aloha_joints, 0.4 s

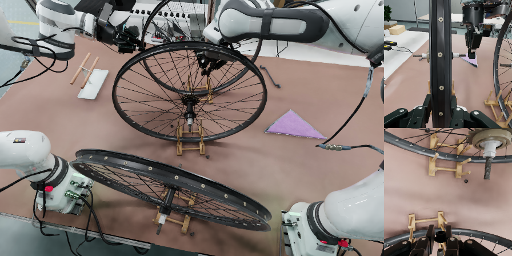R joints 4 28 45 -89 -5 117 -148, 482 -24 287, -10 27 -96, -27 92 29, 19. L joints 15 -4 -23 -131 -80 118 119, 528 257 342, 15 -89 -44, -98 -18 2, 30. Camera -105 -63 839, 48 8 -87, 16 -99 0
[0.256, -0.077, -0.397, -2.291, -1.399, 2.054, 2.079, 0.34, 0.071, 0.492, 0.792, -1.561, -0.090, 2.034, -2.591, 0.22]

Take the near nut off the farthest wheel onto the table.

[0.256, -0.077, -0.397, -2.291, -1.399, 2.054, 2.079, 0.00, -0.023, 0.434, 0.854, -1.621, -0.030, 2.041, -2.572, 0.00]
